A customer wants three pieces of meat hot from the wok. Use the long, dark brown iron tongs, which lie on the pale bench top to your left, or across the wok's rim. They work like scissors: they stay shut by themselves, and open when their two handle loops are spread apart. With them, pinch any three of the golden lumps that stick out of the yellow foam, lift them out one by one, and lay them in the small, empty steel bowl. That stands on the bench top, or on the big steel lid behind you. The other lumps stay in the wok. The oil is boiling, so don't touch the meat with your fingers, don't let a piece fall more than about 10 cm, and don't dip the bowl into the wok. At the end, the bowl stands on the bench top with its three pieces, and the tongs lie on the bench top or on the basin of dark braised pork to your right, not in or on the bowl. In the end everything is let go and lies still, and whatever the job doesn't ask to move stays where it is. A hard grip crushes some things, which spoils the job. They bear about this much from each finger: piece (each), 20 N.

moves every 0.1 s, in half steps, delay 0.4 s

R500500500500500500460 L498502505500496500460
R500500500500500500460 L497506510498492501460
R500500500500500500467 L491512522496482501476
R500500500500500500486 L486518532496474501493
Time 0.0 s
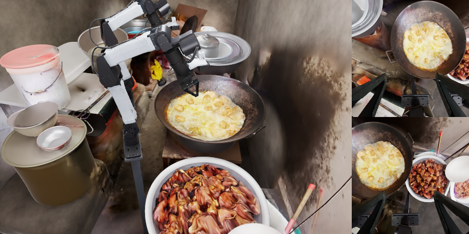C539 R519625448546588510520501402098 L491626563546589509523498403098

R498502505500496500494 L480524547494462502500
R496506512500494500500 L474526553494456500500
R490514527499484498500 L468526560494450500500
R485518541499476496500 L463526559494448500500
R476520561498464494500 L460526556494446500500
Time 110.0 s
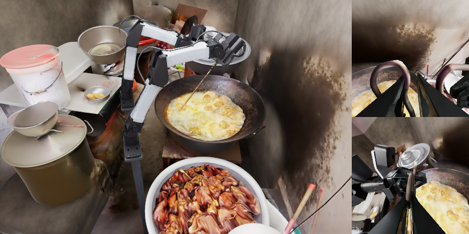C539 R555620521508535593583550475006 L567628529591524465475464410024

R506508500 L501492504
R506508500 L501494504
R504508501 L499494504
R504508501 L499494504
R501504508501502502495 L496490512
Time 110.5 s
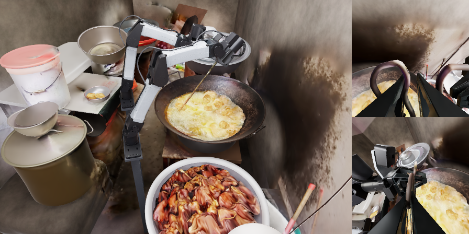C539 R555620521508536593583549474006 L566628529590523464474464410024

R497498516 L491486518503500501500
R486488534502504506495 L481474536503500503500
R477476550505504509495 L472460554504500505500
R465456565509504508495 L459466554504504511500
R458442569509504508495 L457472542505510513500
R457442559509508508495 L460474531503514509500
R456434555510508505495 L457466528503514508500
R452430557510508505495 L452460531504514507500
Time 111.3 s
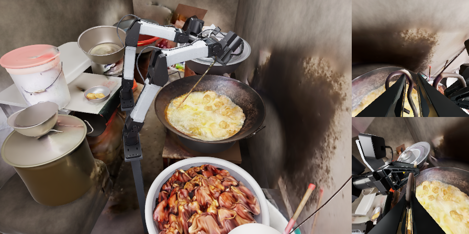C539 R554620526507535593581552474006 L564622538592524470479467408024

R452434557510506505495 L451466530503514508500
R450442557510506505495 L448474533504512505500
R449448560512504504495 L446482533504510505500
R445454557512502504495 L443486532502510506500
R442464554510500505495 L441496531500508506500
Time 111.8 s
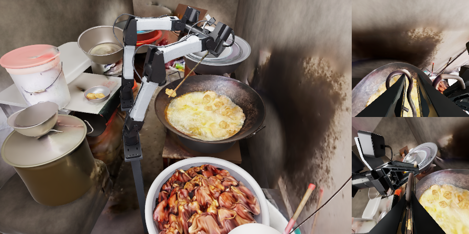C539 R546614540506532595578558476006 L557616552590533472483468407024

R444474551510498503495 L440508527500508506500
R442480554510496503495 L436516530500504506500
R457482536507498502495 L455518511498508505500
R455490536504498507495 L453532512494506508500
R450500540504496507495 L451542517493504511500
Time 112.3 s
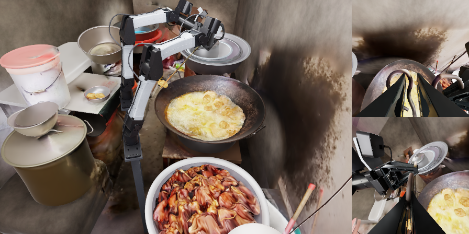C539 R536610553502527596576562481006 L546611566590537477487473405024

R438490555508492504495 L441562531491500516500
R451472542512492498495 L458588527484500522500
R459468541515494495495 L462606532481500525500
R461476545514494497495 L459608535480498528500
R457484553514492497495 L448604545482496527500
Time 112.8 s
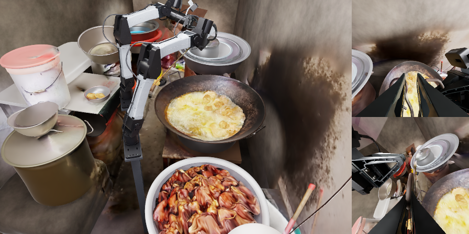C539 R527614563496528596573566484006 L535603575593533484490482402024

R461484545512494498495 L460590526482498523500
R459486546513492500495 L458590527482500521500
R457482548513494500495 L453594531480498522500
R453480554515492499495 L445598544480496522500
R460476543512494498495 L460592526477500520500
